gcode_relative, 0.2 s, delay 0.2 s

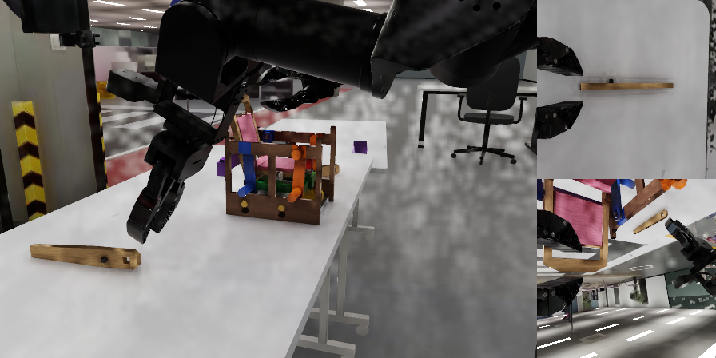R 451 -78 242, 72 68 -16, 23 0 97, 33. L 521 299 71, 46 -1 -89, -1 -100 1, 35. Camera 174 842 318, 27 -92 -27, -96 -28 0

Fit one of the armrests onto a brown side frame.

T1 G91 G1 X0.0 Y0.0 Z0.0 A0.0 B0.0 C0.0 S33.5
T2 G91 G1 X-0.5 Y-0.1 Z0.3 A-0.1 B0.0 C0.0 S35.0
